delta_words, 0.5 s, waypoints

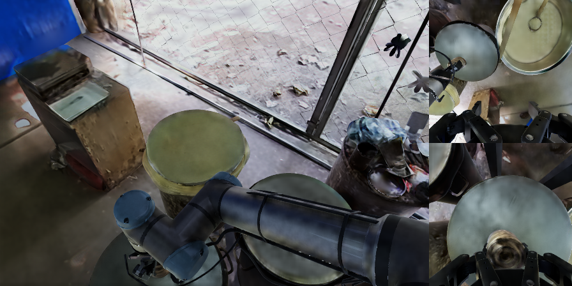R -152 776 245, 0 100 0, -46 0 -89, 59. L -323 469 49, -29 87 40, -82 -1 -57, 87. Camera 895, 0 75 66, 100 0 0

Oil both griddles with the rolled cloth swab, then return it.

R right 6 up 12 away 3 tipaway 0 close 41 L open 1
